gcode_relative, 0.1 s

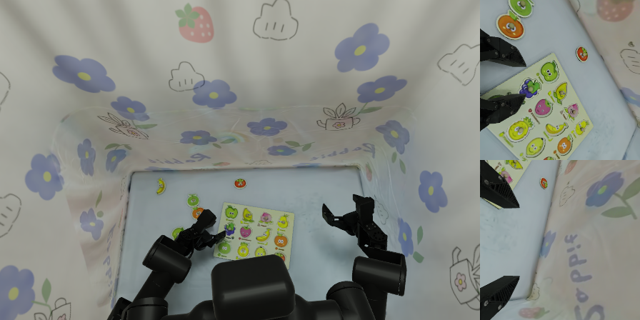R 373 -341 212, 79 20 -58, 23 -97 -1, 108. L 328 93 70, 37 -46 -81, -74 -67 4, 51. Camera 58 5 1291, 41 -1 -91, -7 -100 -2

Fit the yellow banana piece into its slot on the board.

T2 G91 G1 X16.8 Y19.3 Z0.3 A-0.2 B-0.3 C4.3 S51.5
